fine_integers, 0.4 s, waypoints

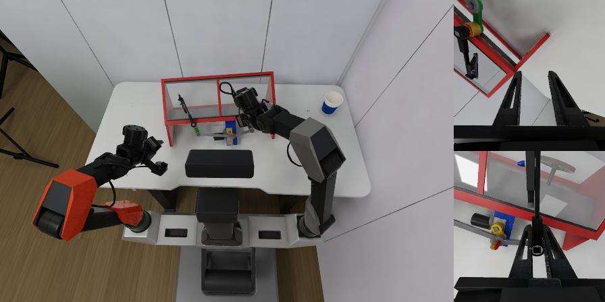R 367 -81 161, 67 17 -72, 39 -91 15, 12. L 251 256 121, 65 -26 -71, -41 67 -62, 33. Camera -194 -37 892, 48 3 -87, 4 -100 -2
36693,-8131,16084,-28218,-6725,-11706,1196,25093,25601,12080,-8485,23294,-6808,3273

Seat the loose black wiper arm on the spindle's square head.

37482,-8502,15106,-28321,-6514,-11787,0,24225,28430,12282,-9365,23128,-4657,3228
